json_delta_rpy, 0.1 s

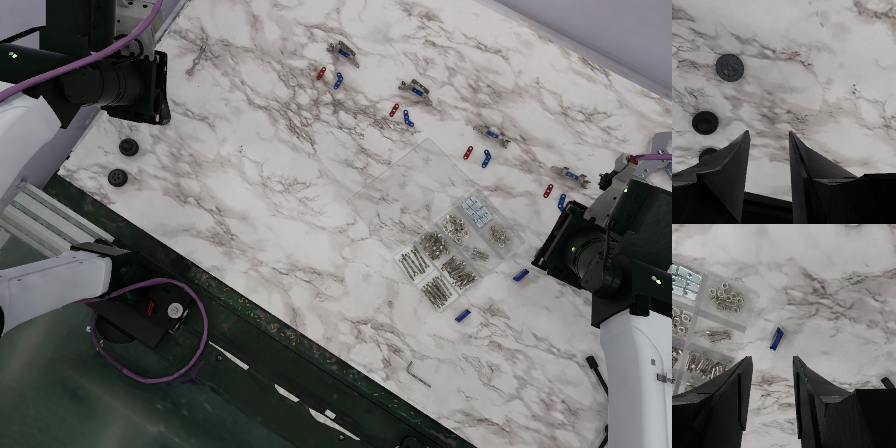R 381 -246 110, 43 4 -90, 9 -100 0, 30. L 262 394 123, 44 14 -89, 32 -95 0, 29. Camera 149 -12 770, 15 10 -98, 52 -85 -1

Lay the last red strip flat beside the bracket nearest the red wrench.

{"right": {"position": {"x": -4.9, "y": -1.3, "z": 2.2}, "rotation": {"roll": 0.0, "pitch": -0.2, "yaw": 0.3}, "grip": 0.35}}
